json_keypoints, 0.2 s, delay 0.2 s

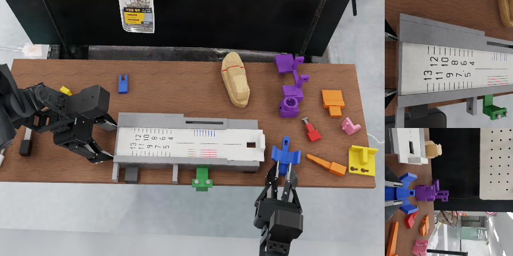R 438 -195 122, 98 -16 -8, -16 -99 0, 18. L 483 166 121, 2 -57 -82, -100 -4 0, 62. Camera 144 -27 936, 42 2 -91, 5 -100 0
{"right": {"points": [319.5, -175.3, 131.9, 440.7, -175.9, 122.4, 434.5, -213.5, 122.4]}, "left": {"points": [480.1, 233.4, 219.8, 441.4, 163.9, 120.9, 523.7, 167.2, 120.7]}}

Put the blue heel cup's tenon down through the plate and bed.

{"right": {"points": [323.7, -169.8, 196.1, 443.6, -175.5, 187.3, 441.1, -195.3, 187.5]}, "left": {"points": [480.2, 233.6, 219.7, 442.0, 164.1, 120.8, 523.4, 167.3, 120.7]}}
